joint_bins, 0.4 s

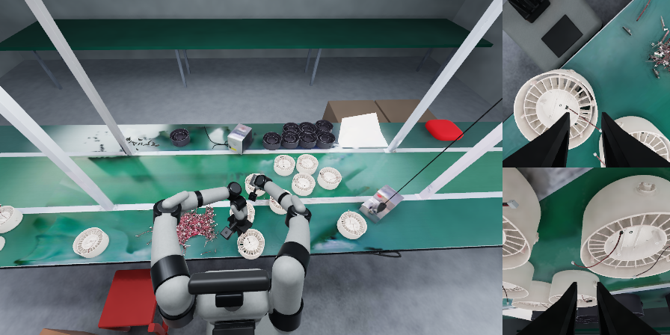R joints -59 17 -65 -55 -61 -13 -58, 618 -142 120, 41 -27 -87, 51 86 -3, 17. L joints -77 16 -85 -84 -27 -70 -67, 301 2 181, -20 17 -96, 66 75 -1, 27. Camera -103 -40 1174, 63 -3 -78, -3 -100 1

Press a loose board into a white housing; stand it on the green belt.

122 140 117 102 140 141 119 55 128 128 128 128 128 128 128 78
